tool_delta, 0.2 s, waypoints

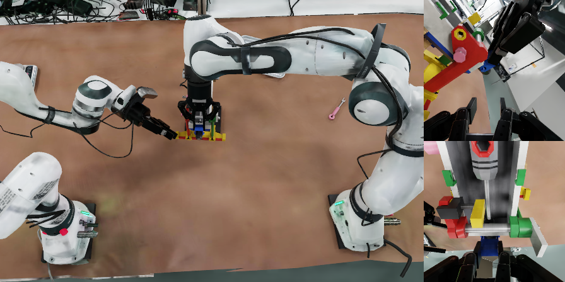R -39 954 508, -2 87 -50, 100 0 -4, 29. L -134 992 493, 84 11 -53, -19 -86 -48, 40. Camera 1221, 0 90 43, 100 0 0

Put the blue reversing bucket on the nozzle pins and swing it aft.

R502500503499500500471 L500500500500500500501
